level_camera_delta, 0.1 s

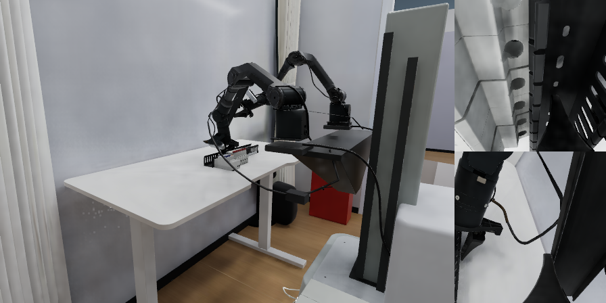R 34 83 1408, -87 33 -36, -49 -60 63, 51. L 3 291 1279, 16 95 28, -79 -5 61, 33. Camera 314, 0 21 98, 100 0 0

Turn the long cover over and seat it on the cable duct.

R500500500500500500459 L501462498517502487501
